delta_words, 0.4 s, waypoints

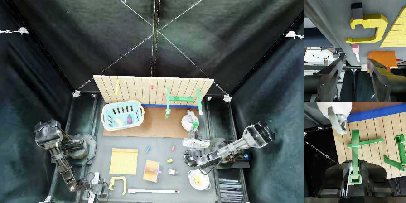R 268 997 313, -3 36 93, -98 -18 4, 11. L -218 1136 -9, 74 66 -8, 11 0 99, 44. Camera 1228, 2 90 44, 100 -2 0

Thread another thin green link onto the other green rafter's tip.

R down 2 away 1 tipaway 2 ccw 1 tipright 2 close 11 L right 0 tipaway 0 open 1
